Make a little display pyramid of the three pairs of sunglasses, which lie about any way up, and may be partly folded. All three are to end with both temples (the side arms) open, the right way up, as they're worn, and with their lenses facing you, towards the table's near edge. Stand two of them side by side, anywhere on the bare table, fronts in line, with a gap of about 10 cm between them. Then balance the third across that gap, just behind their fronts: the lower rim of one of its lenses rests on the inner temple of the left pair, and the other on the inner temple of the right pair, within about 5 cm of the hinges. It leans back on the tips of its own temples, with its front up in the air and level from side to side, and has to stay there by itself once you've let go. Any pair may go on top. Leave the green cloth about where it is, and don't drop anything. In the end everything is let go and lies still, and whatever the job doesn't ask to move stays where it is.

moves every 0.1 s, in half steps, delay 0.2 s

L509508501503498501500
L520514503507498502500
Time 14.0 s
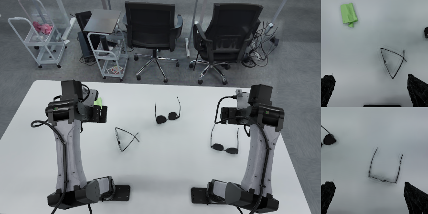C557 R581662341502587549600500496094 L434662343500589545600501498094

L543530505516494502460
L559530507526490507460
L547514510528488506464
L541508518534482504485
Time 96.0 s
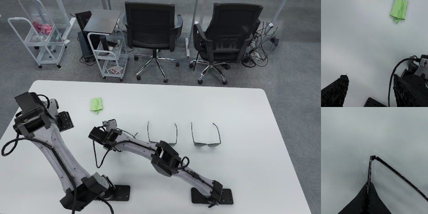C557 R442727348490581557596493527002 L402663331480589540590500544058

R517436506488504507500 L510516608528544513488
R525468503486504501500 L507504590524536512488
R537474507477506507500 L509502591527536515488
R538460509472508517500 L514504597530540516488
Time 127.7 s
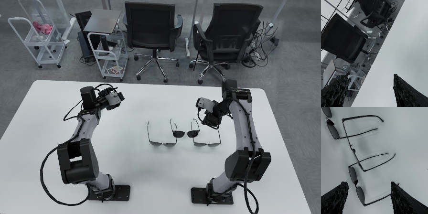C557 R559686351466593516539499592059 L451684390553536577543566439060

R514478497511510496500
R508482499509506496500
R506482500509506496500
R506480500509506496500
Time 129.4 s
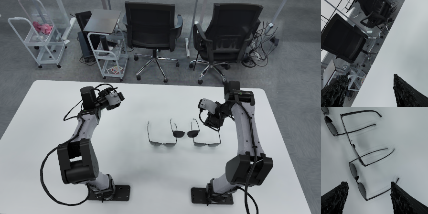C557 R561685349469593518543497590059 L451684390553536577543566439060

R503486501508504499500
R503488501508504499500
R503488501508504499500
R503488501506504500500
R503486501506504500500
R503486501506504500500
R501486502506504500500
R501486502506504500500
R501486502506504500500
R501486502506504500500
R501486502506504500500
R501488502506502498500
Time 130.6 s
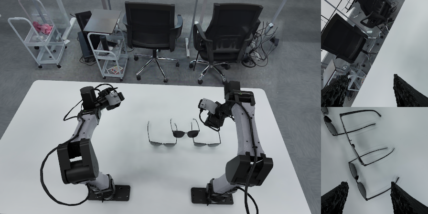C557 R561685349470593518543496590059 L451684390553536577543566439060

R501490502506502498500
R501494504
R501496504
R501498504
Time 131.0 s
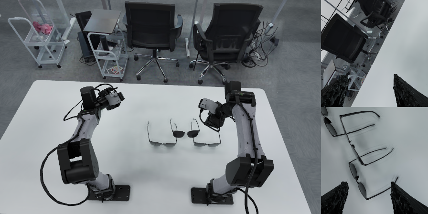C557 R561683349470593520545495589059 L451684390553536577543566439060

R501498504
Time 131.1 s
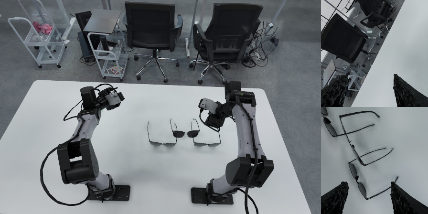C557 R561683349470593520545495589059 L451684390553536577543566439060

done
